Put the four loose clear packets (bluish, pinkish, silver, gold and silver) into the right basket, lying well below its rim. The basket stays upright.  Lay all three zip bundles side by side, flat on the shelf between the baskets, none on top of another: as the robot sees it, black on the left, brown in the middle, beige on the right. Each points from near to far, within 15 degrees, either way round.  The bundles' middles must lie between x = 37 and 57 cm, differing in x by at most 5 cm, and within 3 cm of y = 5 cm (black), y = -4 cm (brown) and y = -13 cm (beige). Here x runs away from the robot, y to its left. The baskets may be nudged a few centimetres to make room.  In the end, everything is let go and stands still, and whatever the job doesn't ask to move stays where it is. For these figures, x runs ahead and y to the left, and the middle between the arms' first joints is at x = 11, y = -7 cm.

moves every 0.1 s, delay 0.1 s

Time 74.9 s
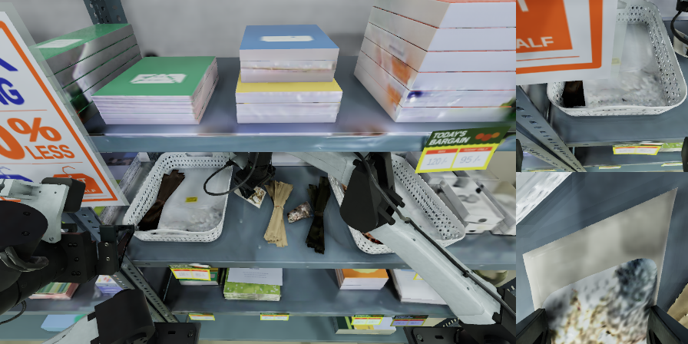C542 R495626371483597516566499575059 L435580308505555583600500494098

R502505498
R502504498
hold
hold
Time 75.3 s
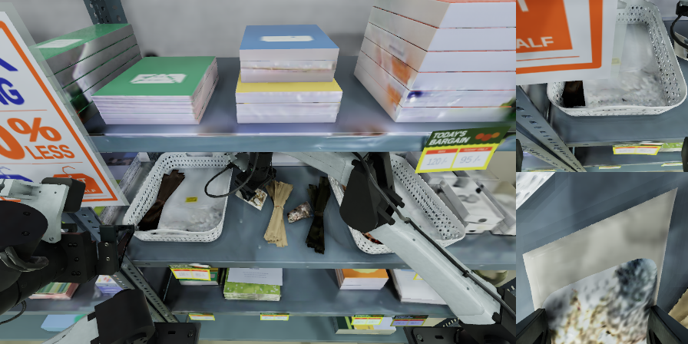C542 R495627370485598514566500575059 L435580308505555583600500494098

hold
hold
R500498501
R499497501
R499497501
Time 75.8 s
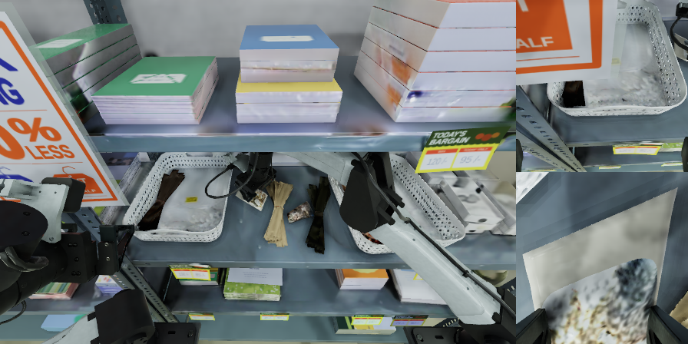C542 R496628370485598513566500575059 L435580308505555583600500494098

R499497501
R503495499505504495500
R506494496510509489500
R510492493514513484500
R512487491518515482500
R513481490521516482500
R518476493523517482500
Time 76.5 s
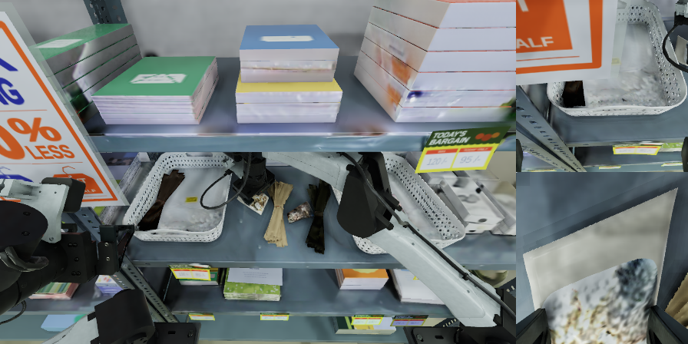C542 R497630367500597522570484569059 L435580308505555583600500494098

R518463499527517484500
R518455501530517486500
R517451499532516487500
R516449498533514488500
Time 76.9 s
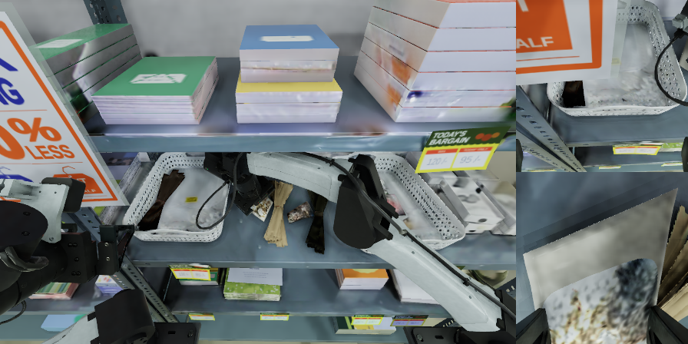C542 R500629364520590538573461556059 L435580308505555583600500494098

R514449496534512489500
R512450495535511489500
R511451489536509491500
R510451483537507492500
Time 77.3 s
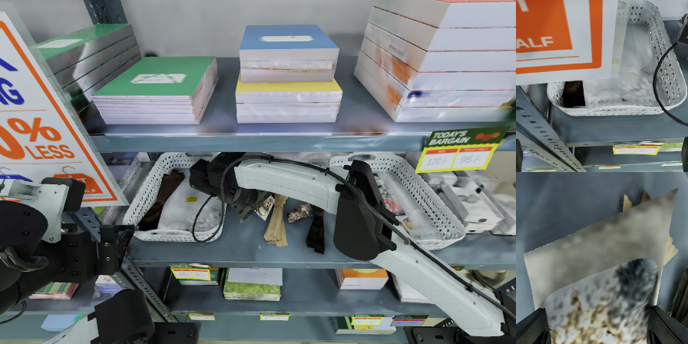C542 R501621360533575557571441537059 L435580308505555583600500494098

R508459478534505498500
R504461477532503506500
R506464481527501512500
R506465487524500516500
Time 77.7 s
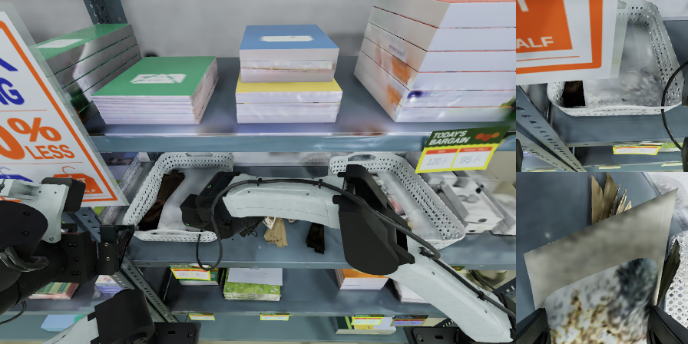C542 R505619350540558570566428522059 L435580308505555583600500494098

R510467495520499518500
R513469500518498518500
R518469504516497519500
R519466508516496519500
